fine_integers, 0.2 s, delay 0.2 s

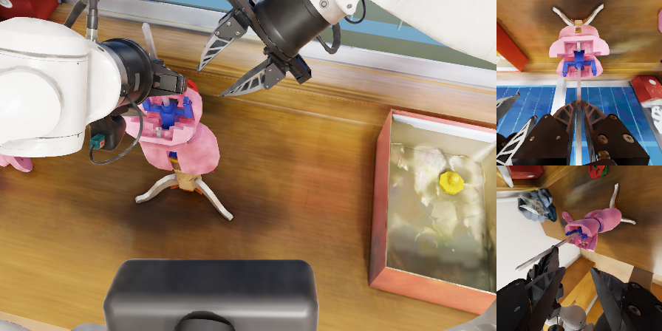R 389 26 391, -20 75 -63, -34 -65 -68, 45. L 416 112 381, 70 -15 -70, 21 98 0, 7. Camera 0 -25 854, 49 2 -87, 2 -100 -1
38880,2632,39148,-22633,2927,4197,4529,41592,11188,38053,2540,23306,-1014,668

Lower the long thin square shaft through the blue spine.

38882,2644,39164,-22637,2927,4202,4598,41627,11236,36654,2548,23363,-1012,0
